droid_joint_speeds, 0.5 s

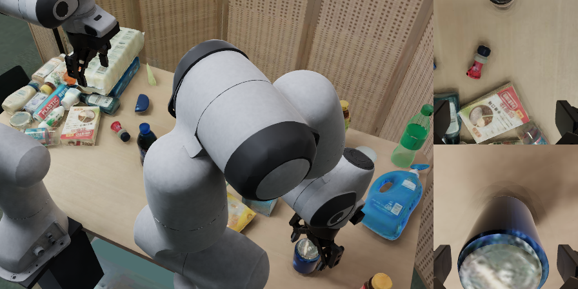R joints -2 -7 -34 -167 -11 149 -43, 239 -412 66, -18 9 -98, -46 -89 0, 85. L joints 1 -41 0 -154 1 113 44, 329 258 310, 1 1 -100, -100 -2 -1, 85. Camera -305 -441 1023, 59 31 -75, 47 -89 0

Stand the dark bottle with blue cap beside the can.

[-0.05, -0.34, 0.07, 0.03, -0.15, -0.35, 0.17, 0.00, 0.00, 0.00, 0.00, 0.00, 0.00, 0.00, 0.00, 0.00]
